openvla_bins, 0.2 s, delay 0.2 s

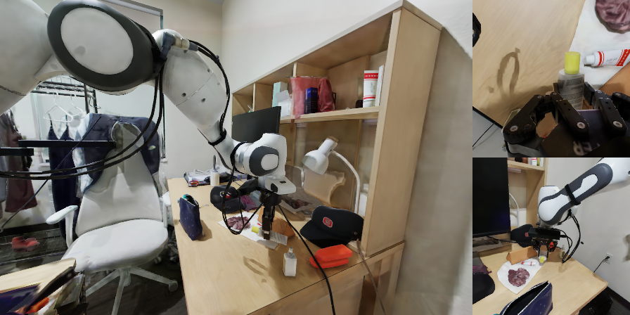R 113 267 607, -4 99 14, 34 -12 93, 43. Camera 394, 3 -99 -14

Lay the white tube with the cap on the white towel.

128 133 129 128 128 128 10
